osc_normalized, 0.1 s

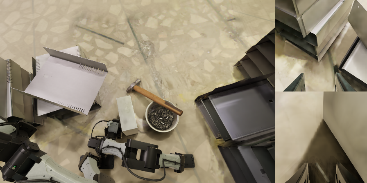R 218 122 13, 81 -18 -56, -21 -98 1, 34. L 148 473 343, 46 70 -55, 83 -56 -2, 37. Camera 67 -17 881, 40 1 -92, -1 -100 -1

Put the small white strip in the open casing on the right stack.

[0.000, 0.000, 0.000, 0.000, 0.000, 0.000, 0.42, 0.000, 0.000, 0.000, 0.000, 0.000, 0.000, 0.23]
